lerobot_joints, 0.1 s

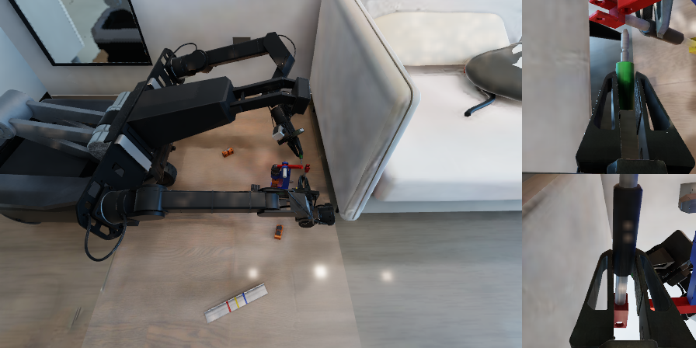R joints 17 117 -115 -1 71 114, 430 -39 150, -1 100 -2, -99 -1 13, 15. L joints -41 92 -53 -58 -6 107, 409 36 219, 50 -70 -52, -72 1 -70, 12. Camera 287 -663 980, -2 61 -79, 100 5 1
{"right_j1.pos": 17.1, "right_j2.pos": 117.1, "right_j3.pos": -115.4, "right_j4.pos": -0.9, "right_j5.pos": 71.2, "right_j6.pos": 113.8, "right_grip.pos": 14, "left_j1.pos": -40.7, "left_j2.pos": 92.1, "left_j3.pos": -53.2, "left_j4.pos": -57.8, "left_j5.pos": -6.3, "left_j6.pos": 106.8, "left_grip.pos": 12}

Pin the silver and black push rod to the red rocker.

{"right_j1.pos": 16.9, "right_j2.pos": 117.9, "right_j3.pos": -116.1, "right_j4.pos": -0.9, "right_j5.pos": 71.2, "right_j6.pos": 113.7, "right_grip.pos": 0, "left_j1.pos": -40.7, "left_j2.pos": 92.1, "left_j3.pos": -53.2, "left_j4.pos": -57.8, "left_j5.pos": -6.3, "left_j6.pos": 106.8, "left_grip.pos": 0}
